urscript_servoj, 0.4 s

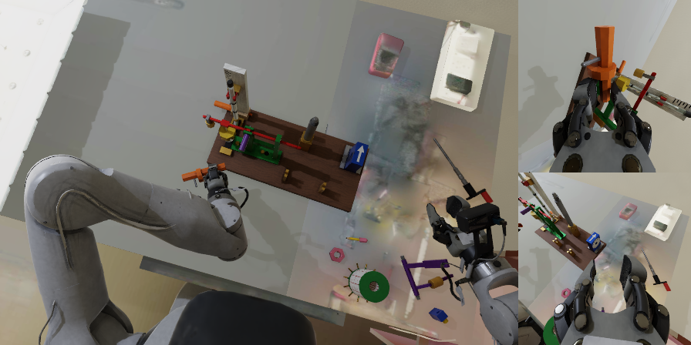R joints -58 33 53 -119 12 -22 1, 436 -354 270, 76 48 -43, 53 -85 0, 44. L joints -38 -71 40 -124 -160 -49 80, 405 173 130, 61 39 -69, 60 35 73, 19. Camera 242 4 1031, 21 6 -98, 26 -97 0
servoj([-1.0165, 0.5754, 0.9199, -2.0710, 0.2172, -0.3921, 0.0255]) # right
rq_move(163) # right
servoj([-0.6580, -1.2417, 0.6962, -2.1713, -2.7867, -0.8479, 1.3895]) # left
rq_move(215) # left

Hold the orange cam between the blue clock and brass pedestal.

rq_move(161) # right
servoj([-0.6387, -1.3837, 0.6569, -2.1028, -2.7617, -0.8440, 1.3920]) # left
rq_move(255) # left
